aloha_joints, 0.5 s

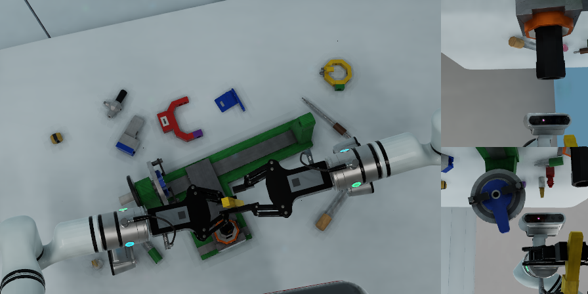R joints 19 98 -117 -53 -45 -79 -123, 251 -26 228, 2 99 -14, -100 2 0, 25. L joints -28 -116 87 28 73 92 131, 253 -8 179, -2 -99 -13, 100 -3 0, 12. Camera 112 49 1063, 26 -7 -96, -26 -97 0
[-0.486, -2.019, 1.517, 0.488, 1.279, 1.600, 2.289, 0.19, 0.338, 1.715, -2.039, -0.933, -0.792, -1.383, -2.142, 0.40]

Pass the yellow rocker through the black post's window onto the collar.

[-0.486, -2.019, 1.517, 0.488, 1.279, 1.600, 2.289, 0.00, 0.349, 1.752, -2.051, -0.937, -0.807, -1.337, -2.139, 0.39]
